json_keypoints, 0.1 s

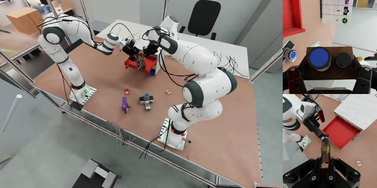R 311 -80 458, 1 48 -88, 67 -66 -35, 22. L 341 -8 378, -11 -92 -38, 6 -39 92, 73. Camera -466 -403 1069, 53 25 -81, 43 -90 0
{"right": {"points": [309.4, -137.4, 563.2, 296.7, -66.4, 465.1, 324.5, -93.7, 450.5]}, "left": {"points": [354.6, 102.0, 422.9, 343.9, -26.2, 420.6, 338.3, 9.7, 334.8]}}

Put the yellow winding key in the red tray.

{"right": {"points": [313.9, -138.0, 566.4, 307.8, -65.4, 468.8, 335.7, -93.2, 455.3]}, "left": {"points": [353.7, 102.5, 424.0, 342.0, -18.1, 403.4, 338.8, 2.1, 354.6]}}
